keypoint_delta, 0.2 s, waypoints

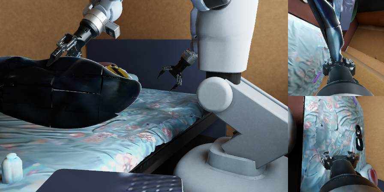R 110 261 1473, -64 75 15, -65 -64 41, 101. L -277 91 794, -52 65 -55, -2 -66 -75, 50. Camera 433, 0 21 98, 100 0 0

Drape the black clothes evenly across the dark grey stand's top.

R500500500503503498497497502 L505496452538522503526471442
